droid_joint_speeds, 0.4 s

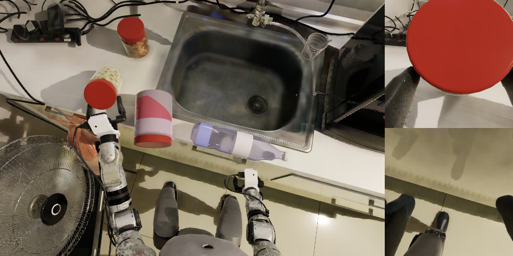R joints -18 -9 -5 78 -5 -4 5, 260 -183 -266, 59 0 -81, 8 -100 6, 78. L joints -19 20 22 4 -15 22 0, 412 327 108, 96 29 0, 29 -96 1, 78. Camera 149 40 786, 29 2 -96, 8 -100 0

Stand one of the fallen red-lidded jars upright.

[0.00, 0.00, 0.00, 0.00, 0.00, 0.00, 0.00, 0.01, -0.35, 0.00, -0.03, 0.31, 0.10, 0.04, 0.20, 0.00]
